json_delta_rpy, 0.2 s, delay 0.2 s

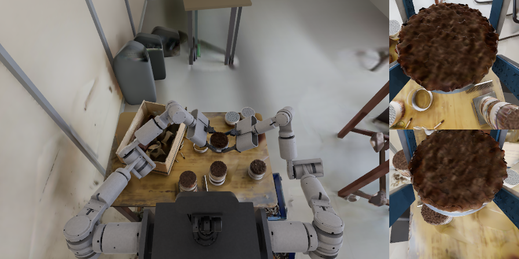R 465 -123 349, 8 66 -74, 99 -12 0, 88. L 472 -71 350, -8 -61 -79, -99 13 0, 87. Camera -121 28 1362, 55 0 -84, -1 -100 -1

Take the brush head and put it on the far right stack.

{"right": {"grip": 0.90}, "left": {"grip": 1.00}}
